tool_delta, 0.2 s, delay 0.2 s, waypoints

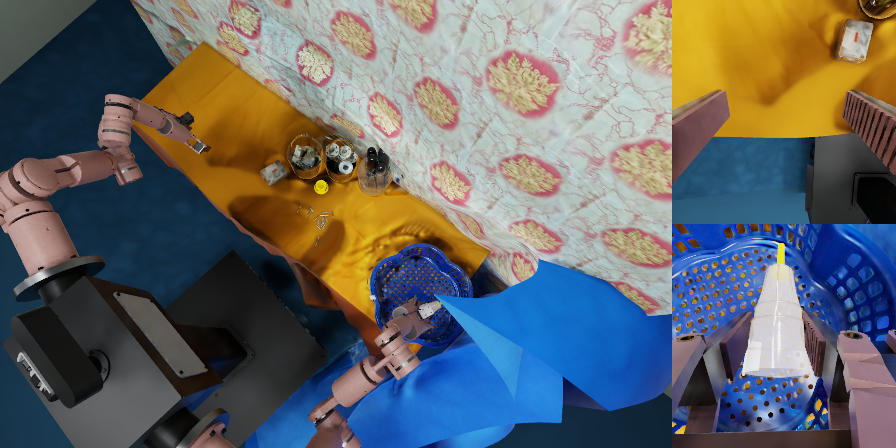R 263 1282 88, 46 86 23, 46 0 -89, 39. L -406 1145 576, 23 95 20, 70 -1 -71, 81. Camera 1365, 0 96 27, 100 0 0

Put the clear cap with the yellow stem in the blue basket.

R486501523500500500461 L500499500500500500500
